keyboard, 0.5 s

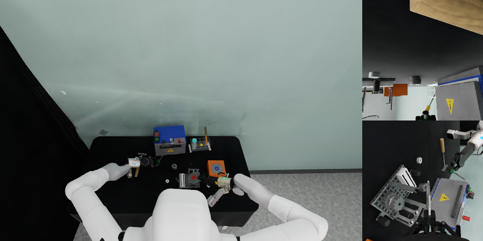R 138 1038 495, -76 52 39, -44 -85 28, 3. L -134 1094 634, 84 45 30, -33 0 94, 19. Camera 1194, 2 73 69, 100 -2 0

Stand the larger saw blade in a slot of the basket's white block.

R> a65 f22 w23 i2 q13 l39 x3 L> x19
